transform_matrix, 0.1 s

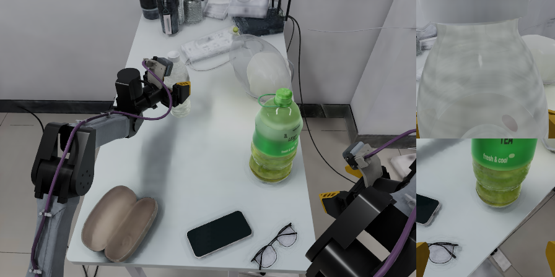R 283 -358 176, 56 60 -57, 72 -69 -2, 93. L 653 28 141, 78 -61 -11, -61 -79 -1, 74. Camera -109 -119 806, 63 5 -78, 5 -100 -3
right matrix: 0.404 0.723 0.561 0.283 0.398 -0.690 0.604 -0.358 0.824 -0.020 -0.567 0.176; gripper: 0.093
left matrix: 0.083 -0.615 0.784 0.653 -0.078 -0.789 -0.610 0.028 0.994 -0.010 -0.113 0.141; gripper: 0.074

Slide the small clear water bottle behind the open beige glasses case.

right matrix: 0.404 0.723 0.561 0.283 0.398 -0.691 0.604 -0.358 0.824 -0.021 -0.566 0.176
left matrix: 0.005 -0.640 0.768 0.618 -0.070 -0.767 -0.638 0.048 0.998 -0.051 -0.049 0.184; gripper: 0.063
